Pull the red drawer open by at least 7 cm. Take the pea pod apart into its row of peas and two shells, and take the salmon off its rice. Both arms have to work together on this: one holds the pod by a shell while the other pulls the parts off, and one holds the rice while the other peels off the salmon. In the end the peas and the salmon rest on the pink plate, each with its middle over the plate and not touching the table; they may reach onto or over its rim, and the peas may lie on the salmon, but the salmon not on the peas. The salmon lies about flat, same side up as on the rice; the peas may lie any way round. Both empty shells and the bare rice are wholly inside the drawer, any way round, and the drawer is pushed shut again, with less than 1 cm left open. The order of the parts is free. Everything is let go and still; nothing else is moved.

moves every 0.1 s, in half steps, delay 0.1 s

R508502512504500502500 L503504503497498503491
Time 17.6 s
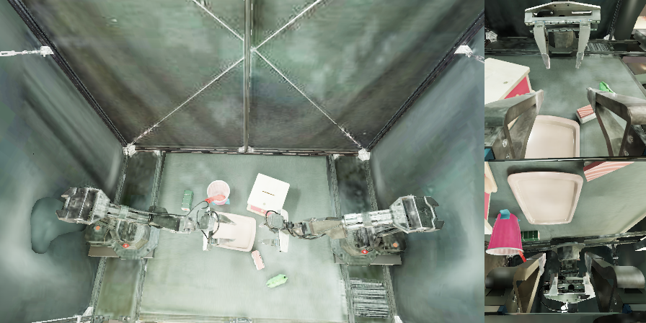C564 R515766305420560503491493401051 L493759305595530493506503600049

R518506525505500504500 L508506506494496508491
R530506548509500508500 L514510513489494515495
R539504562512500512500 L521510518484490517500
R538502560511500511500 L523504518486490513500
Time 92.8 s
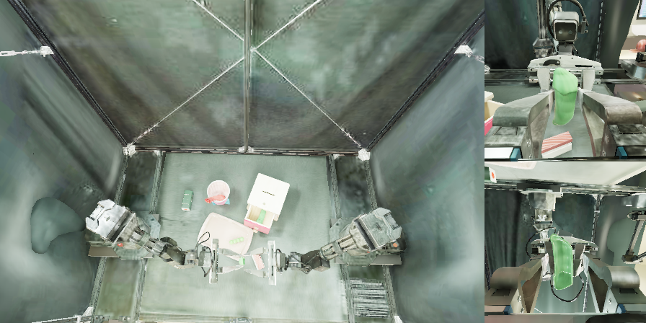C564 R499765279400508503498505400045 L500758279600501497503499600025

R497496501
hold
hold
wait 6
R500498500498500499467
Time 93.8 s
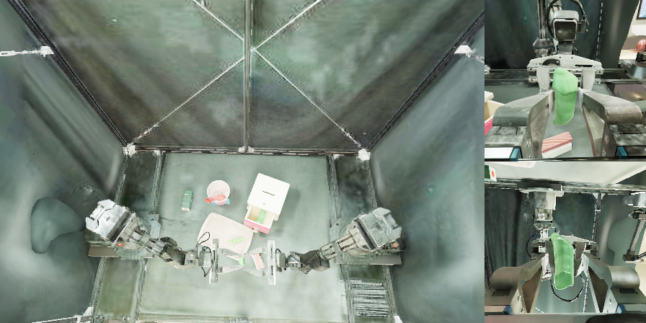C564 R499765279400507503498505400045 L500758279600501497503499600025

R499496502500500500467
R500498500500500500480
R500496500500500500488
R500496500500500500488
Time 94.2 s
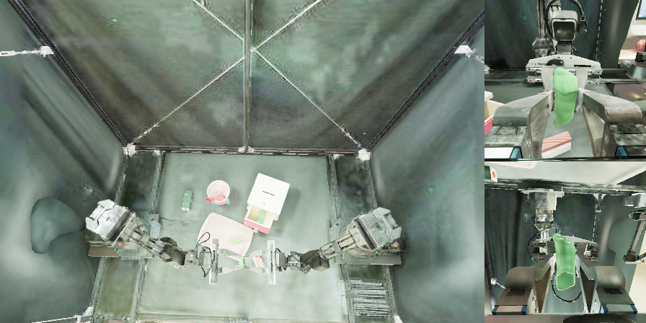C564 R499766279400508503497505400025 L500758279600501497503499600025

R500496500500500500488
hold
hold
hold
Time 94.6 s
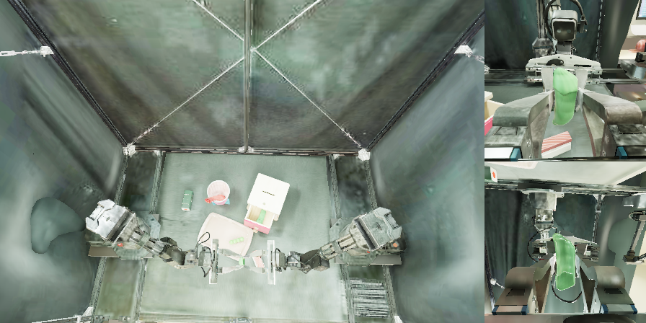C564 R499765279400508503497506400025 L500758279600500497503499600025

R500496500
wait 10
L502502501500500500516
L502500501500500500516
L500502500500500500511
R500504500 L499502493
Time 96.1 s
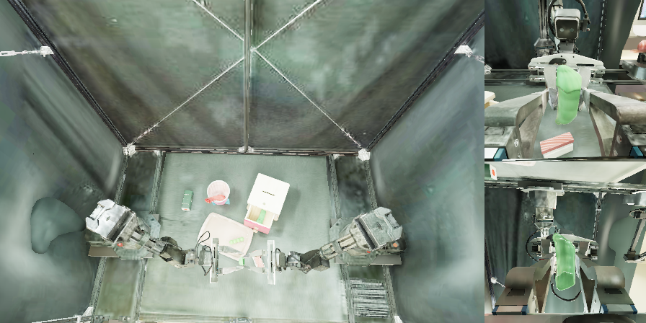C564 R499764279400507503497505400025 L500758280600500498502499600040

R500506500 L499502493
L499500493
R500504500 L498502495
R501504498 L498502495
R501506498 L500502496
R500504500 L488502497
L477498499
R499502502498500499490 L450498500
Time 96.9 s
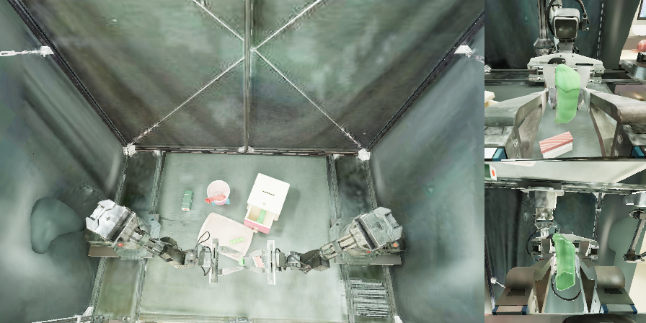C564 R499765279400508503497505400025 L498759279600501497503499600040

R501502503496500498490 L433494504
R503504508488500493490 L436494501
R505506513481500488490 L446494503
R509504524470502483490 L467496506
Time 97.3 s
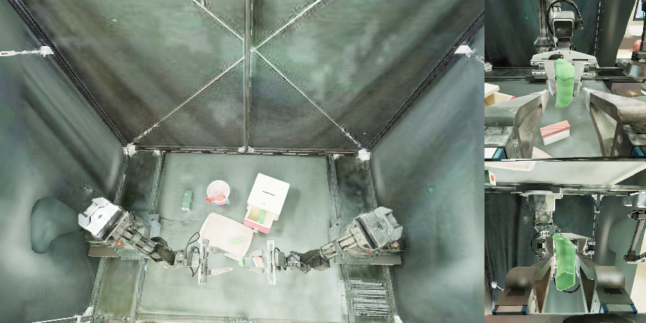C564 R499765280401513502498497400025 L488758279600500497503500600040

R511504531466504479490 L482496506
R514508534465506476490 L493498506
R514508532463506475490 L497500503
R515510530463508475490 L497498503
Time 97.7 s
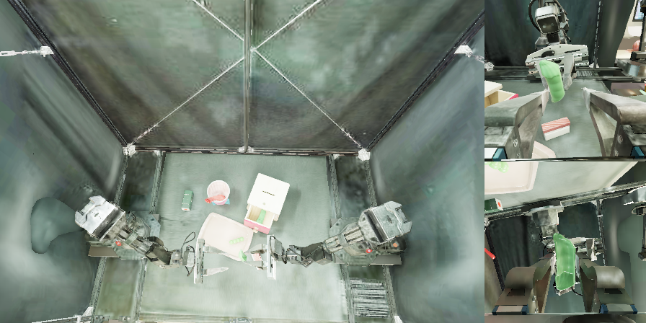C564 R500766284403525501493477403025 L486758279600500497503500600040

R514512532463508475490 L497500503
R513508532464510478490
R513508532465512476490
R511504531464512478490
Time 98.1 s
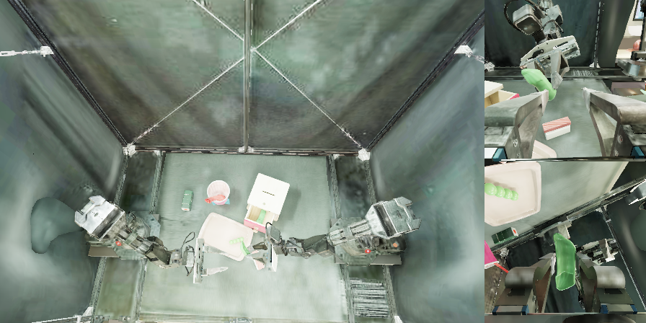C564 R503768289409541499480454413025 L486758279600500497503500600040

R509500530464512478490
R506500531466514477490
R506498531468516478490
R507500529466516477490
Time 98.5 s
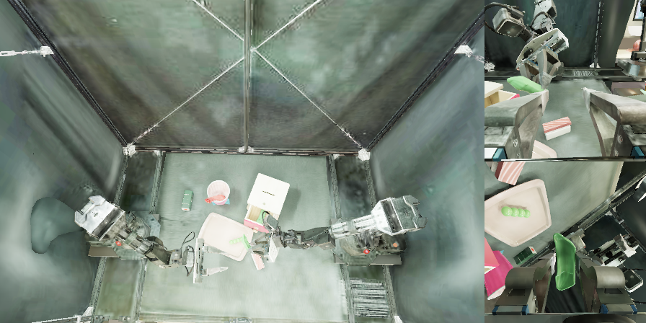C564 R505769293415552498467442425025 L486758279600500497503500600040

R507500529466518479490
R507500529466520477490
R508498527466520477490
R507498529470520474490
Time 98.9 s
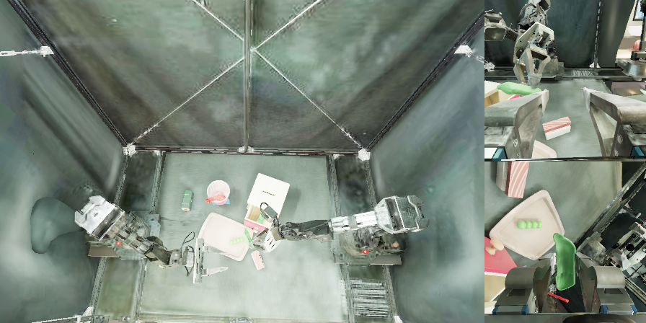C564 R507771297423564494449433446024 L486758279600500497503500600040

R508498532473518476490
R509500530476518475490
R507500529473522476490
R507502529472522473490
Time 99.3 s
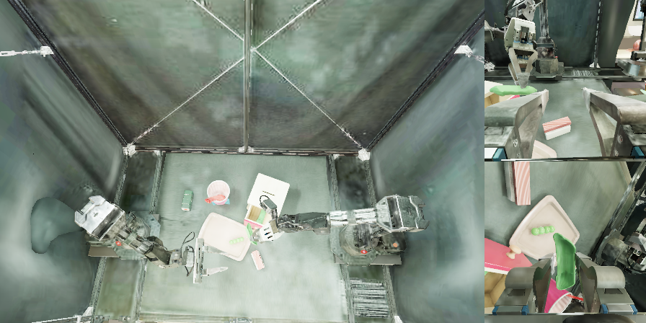C564 R509770302433574492433435465024 L486758279600500497503500600040

R507506529473522471490
R506508531476522470490
R507508529476522470490
R507508529476522470490
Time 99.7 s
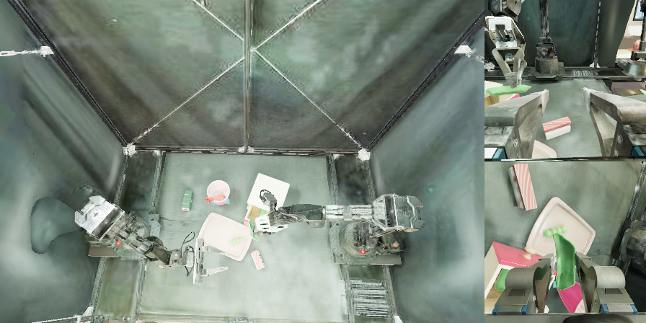C564 R510771306445583487418444486024 L486758279600500497503500600040

R509508530478524471490
R510508528478524469490
R510508528479524467490
R508506527479524467490
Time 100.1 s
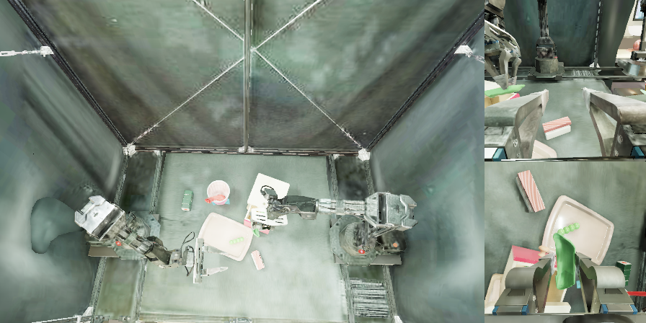C564 R512772310459590482409460506024 L486758279600500497503500600040

R510508528479524467490
R510506528481522468490
R509506525485520470490
R506504518488516477490
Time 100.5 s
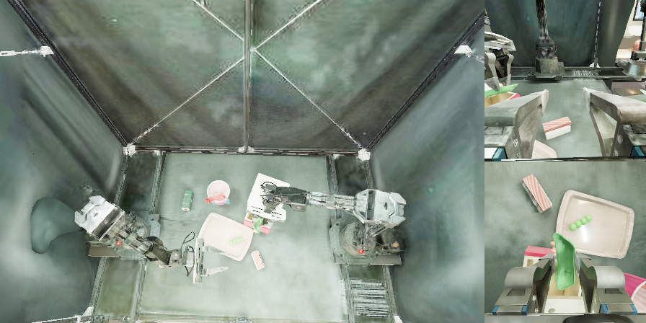C564 R514772315476594476405482525024 L486758279600500497503500600040

R506504516491514481490
R506504518490514478490
R506502518490514478490
R506502516493512482490
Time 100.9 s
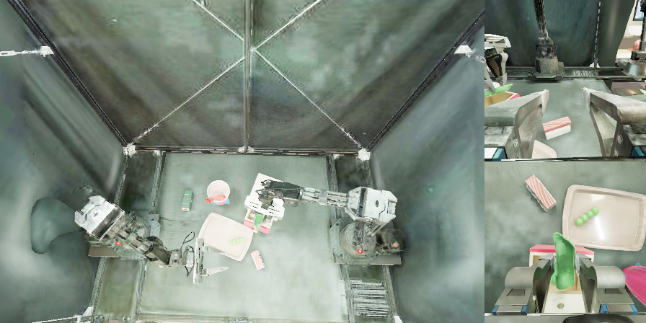C564 R514773317484595473406494533024 L486758279600500497503500600040

R505502513494510484490
R503500508495506491490
R502502505498504495490
hold
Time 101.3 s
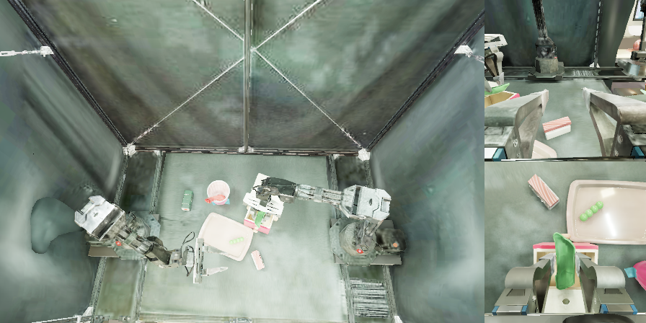C564 R515773319489595471407500537024 L486758279600500497503500600040

hold
hold
R502506510
R508512517
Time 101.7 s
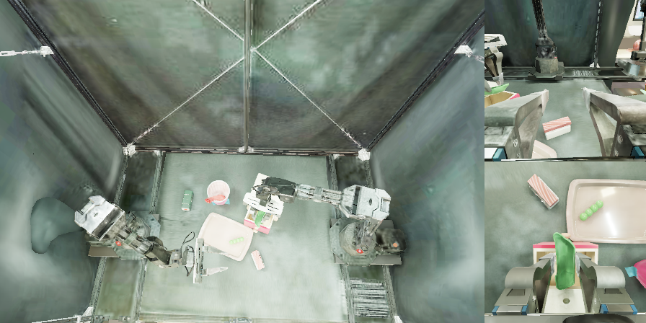C564 R515773319489595471407501537024 L486758279600500497503500600040

R509514524
R512518523
R514520519
R513518514
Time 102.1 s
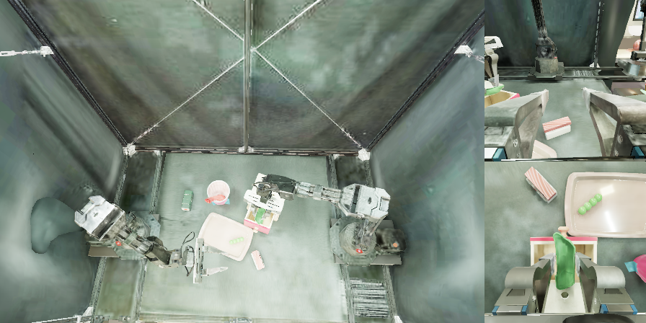C564 R516775323488595472407500537024 L486758279600500497503500600040

R511516509
R510516507
R511516509
R514520513
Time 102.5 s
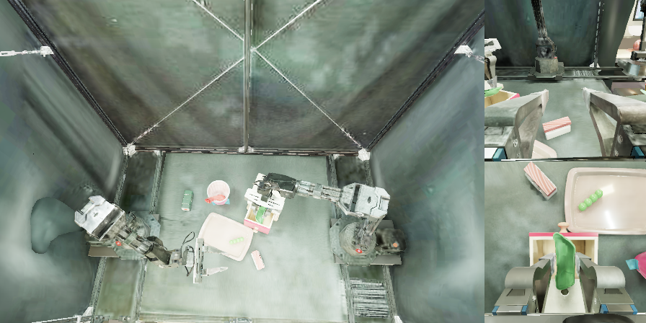C564 R516775324488595471407500537024 L486758279600500497503500600040

R513520514
R515520515
R515518515
R515518515
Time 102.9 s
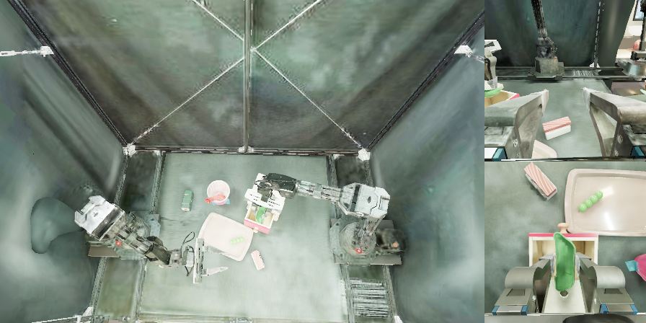C564 R516776324487595471407499536024 L486758279600500497503500600040

R515516515
R515516515
R515516515
R513516514
R515516515
R518522523509504493490
R522528531517504490490
R525534537530504485490
R528540542539502480490
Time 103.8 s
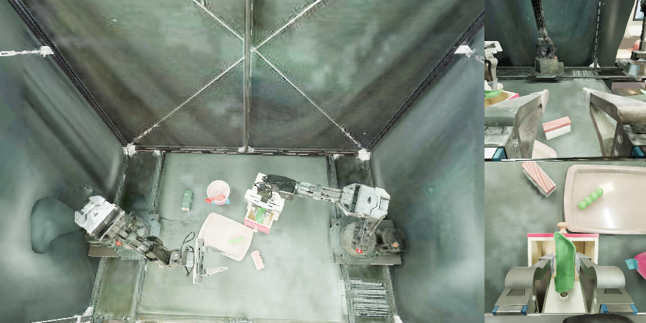C564 R516778325489597478407498537024 L486758279600500497503500600040

R525536537544502478490
R523532527544502478490
R518526519544500478490
R517524516544500480490
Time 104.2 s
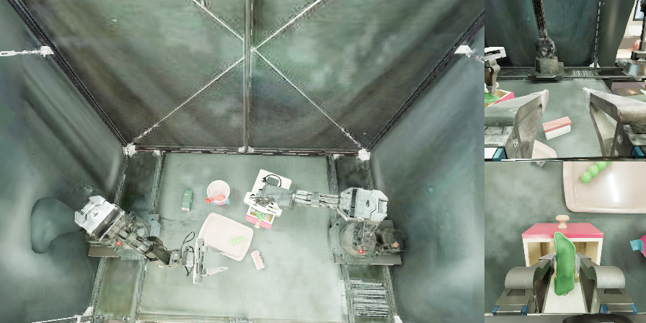C564 R518781328500600507408497538024 L486758279600500497503500600040

R516528513543500477490
R515532515543500475490
R514536513543500475490
R514540513541500474490
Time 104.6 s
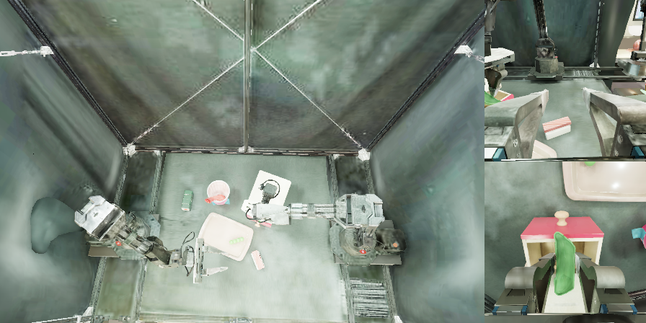C564 R517782327508596529407496537024 L486758279600500497503500600040

R516534518530502480490
R518540519526502481490
R518544519527502479490
R518548519527504479490
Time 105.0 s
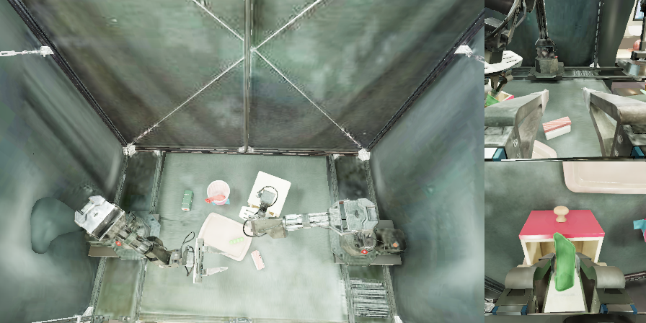C564 R518782327514587547407495536024 L486758279600500497503500600040

R522552520525504478490
R525556524522504479490
R524556525517504481490
R522554525509504484490
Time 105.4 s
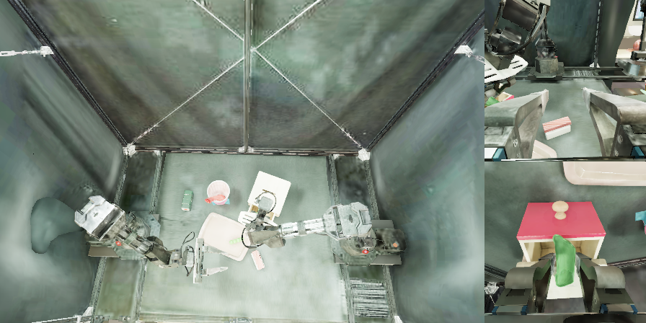C564 R518783328517580558407494535025 L486758279600500497503500600040

R522556525503504484490
R523556523500506485490
R523556523499506487490
R523554523499506487490
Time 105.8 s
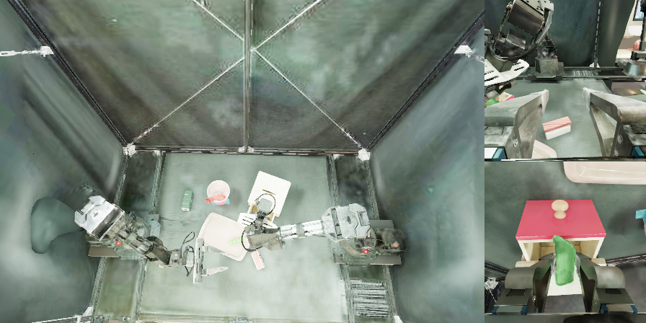C564 R517783328517579559406494535025 L486758279600500497503500600040

R523554523499506487490
R523554523499506487490
R525554524499506487490
R523552523497506486490
R522548520497506488490
R520544519497506486490
R517536516499506487490
R516530513498506488490
R513522510498506490490
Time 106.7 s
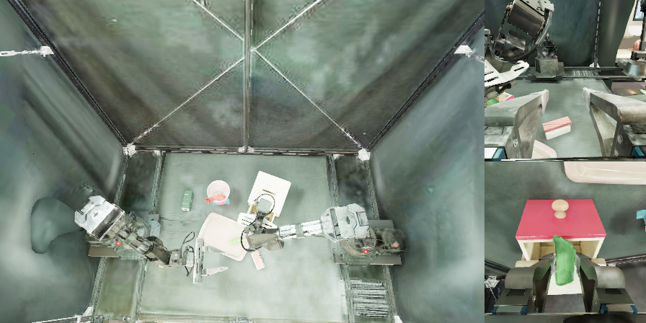C564 R517783328519578560406496535025 L486758279600500497503500600040

R511518509498506490490
R510510507498506490490
R508504506499504493490
R507500503498504495490
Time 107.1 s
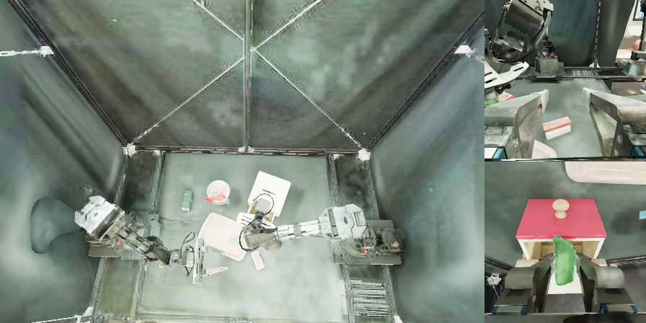C564 R517783328522578559407498537025 L486758279600500497503500600040

R507494505
R505488504
R504480502
R504474500
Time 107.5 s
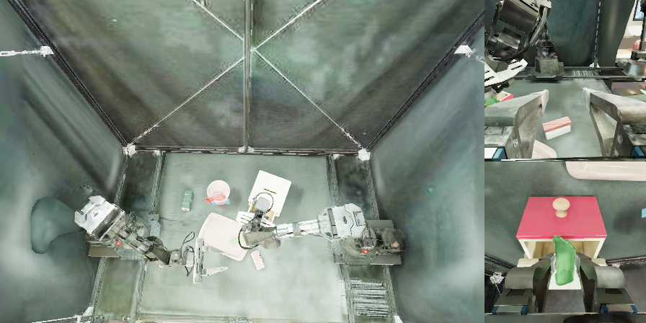C564 R518781328524578558407500538025 L486758279600500497503500600040

R503464499
R503458499
R501458498
R501460498
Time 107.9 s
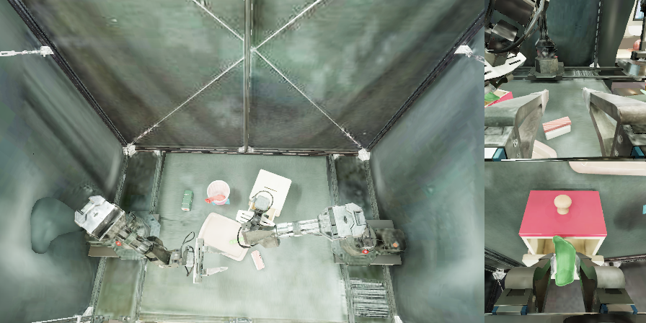C564 R518777328525578557408502538025 L486758279600500497503500600040

R501470498
R503478499
R502482501
R502482501
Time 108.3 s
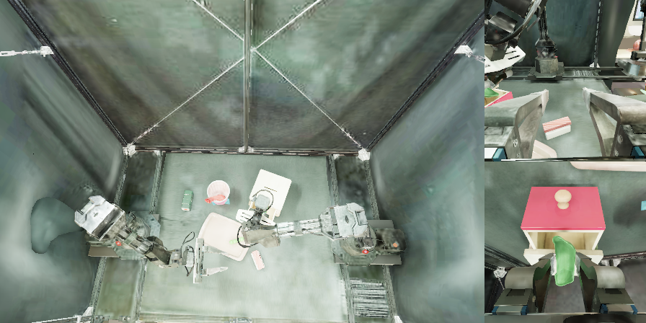C564 R518776328525578557408502539025 L486758279600500497503500600040

R502482501
R502484501
R500486500
R502492501
R500496500
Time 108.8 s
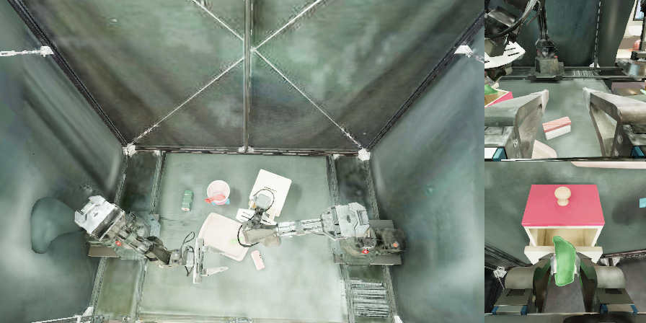C564 R518774329524578557408501539025 L486758279600500497503500600040

hold
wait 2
R499500497496500500490
R501500498490500502490
R499496497479500508490
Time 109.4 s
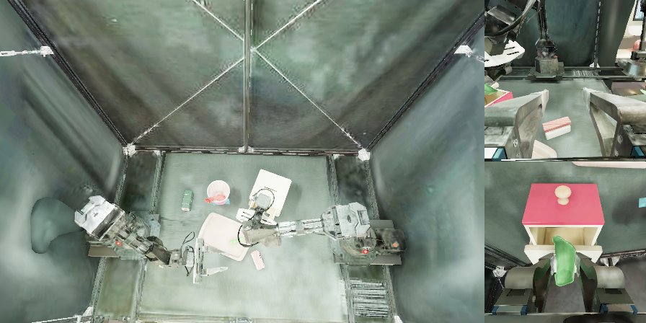C564 R518773327523580555407501537025 L486758279600500497503500600040

R498494499471500512490
R501494503465502515490
R503498503461504514490
R504500502461504516490
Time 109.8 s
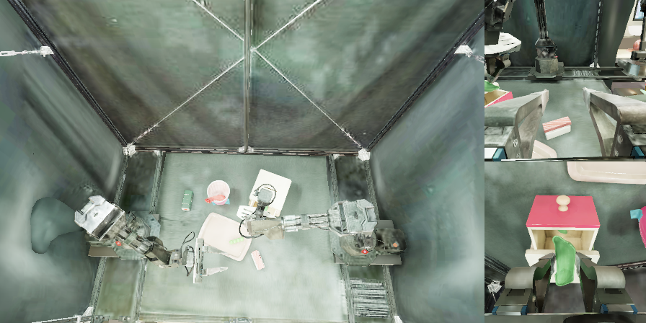C564 R517772327516590540407500536025 L486758279600500497503500600040

R502500501459504515490
R501498498458502517490
R503498499459502515490
R501502498459504515490
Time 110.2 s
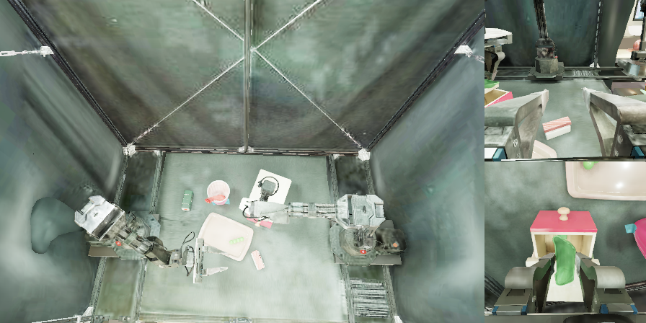C564 R517770326506599513407501536025 L486758279600500497503500600040

R500504496459504515490
R499510497458504517490
R500512496458504517490
R500514496459504515490
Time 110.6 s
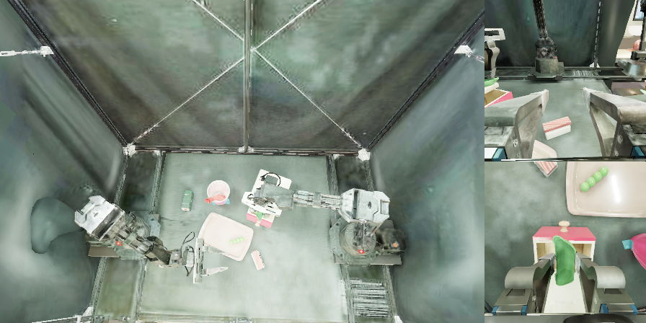C564 R517770325497600492407500536025 L486758279600500497503500600040

R499512497461504514490
R499510497469504511490
R499510497477504508490
R498510499487504505490
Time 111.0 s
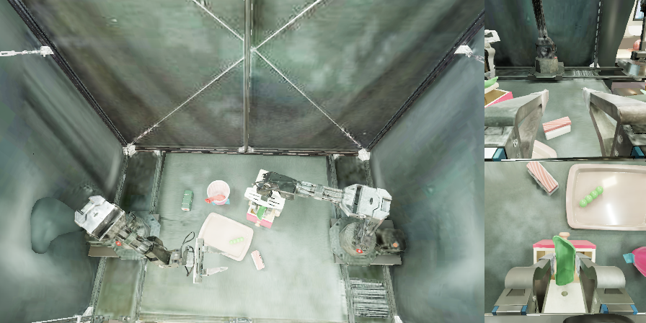C564 R517771324490596474407500536025 L486758279600500497503500600040

R498508499493504501490
R500508500
R499506502
R499508502
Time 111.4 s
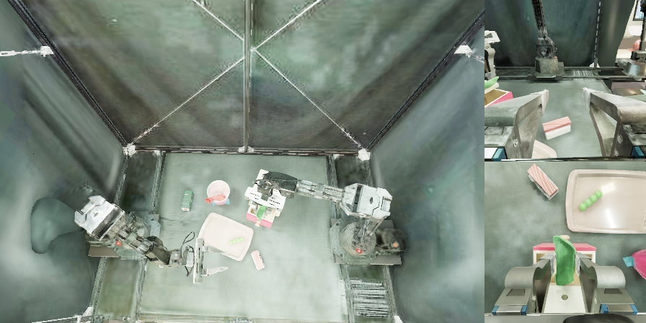C564 R517771324489596472407500537025 L486758279600500497503500600040

R500508504
R499508502
R500506500
R500506500
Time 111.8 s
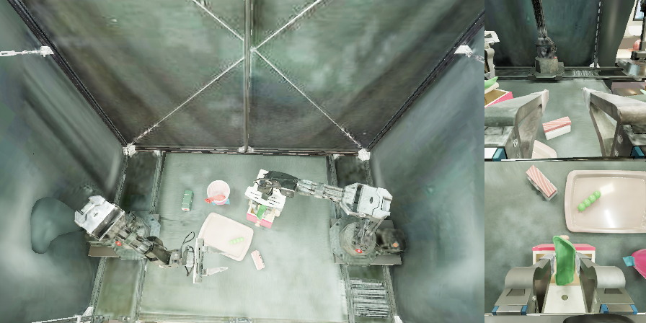C564 R516771324489595472407500538025 L486758279600500497503500600040

R500506500
hold
hold
hold
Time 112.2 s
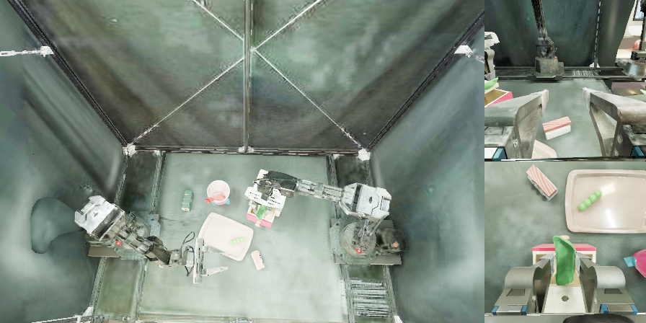C564 R516772324489595472408501538025 L486758279600500497503500600040

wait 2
R500506500
R502512501
R502516501
R502514501
R504514502
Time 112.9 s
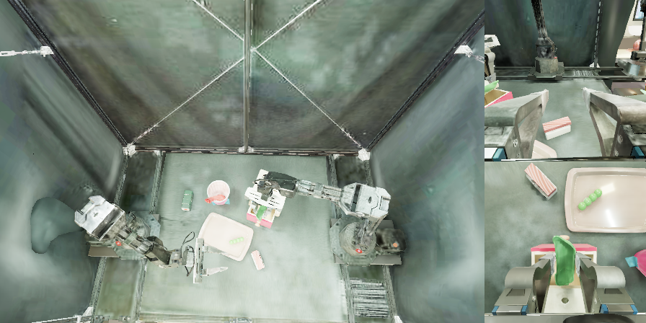C564 R517774324489595472408501538025 L486758279600500497503500600040

R504516502
R504518502
R504518502
R504518502
